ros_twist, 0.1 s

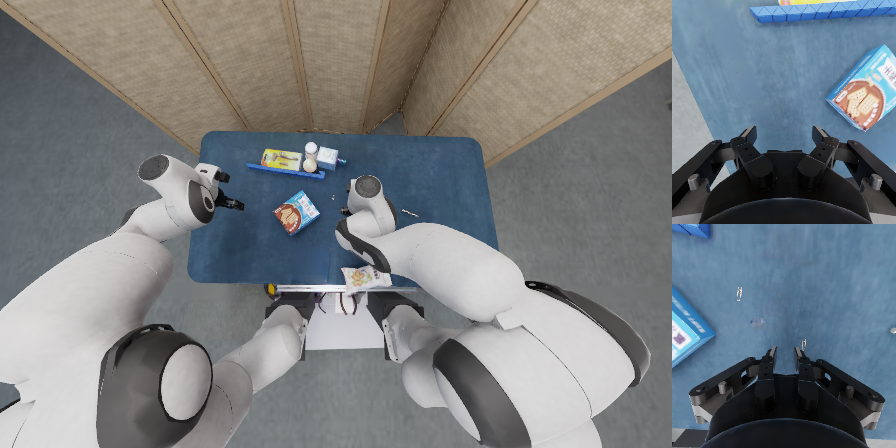R 452 -45 76, 0 -1 -100, 1 -100 1, 28. L 464 449 158, 0 1 -100, -21 -98 -1, 85. Camera 262 45 889, 18 -1 -98, 0 -100 1

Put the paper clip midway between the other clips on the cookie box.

right_twist: {linear: {x: -0.011, y: -0.123, z: -0.090}, angular: {x: 0.03, y: -0.01, z: -0.02}}
right_gripper: {position: 0.028}
left_twist: {linear: {x: 0.000, y: 0.000, z: 0.000}, angular: {x: 0.00, y: 0.00, z: 0.00}}
left_gripper: {position: 0.085}
